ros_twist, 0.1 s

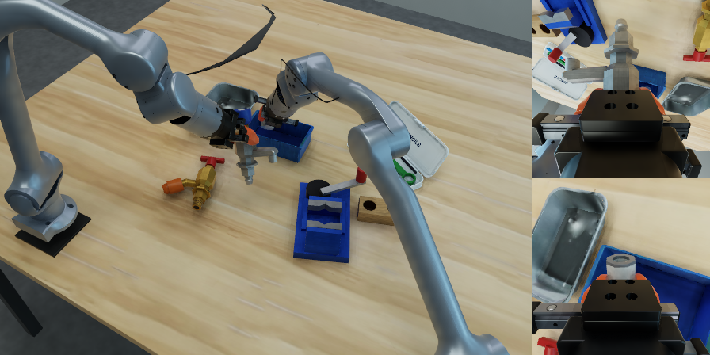R 449 128 66, 38 44 -81, 39 -87 -29, 30. L 243 79 192, 60 -20 -78, -6 95 -29, 40. Camera -380 -279 863, 61 30 -74, 45 -89 0

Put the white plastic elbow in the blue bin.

right_twist: {linear: {x: 0.002, y: 0.002, z: -0.089}, angular: {x: 0.03, y: -0.02, z: 0.00}}
right_gripper: {position: 0.000}
left_twist: {linear: {x: -0.015, y: -0.287, z: -0.030}, angular: {x: 0.43, y: -0.83, z: -0.21}}
left_gripper: {position: 0.000}
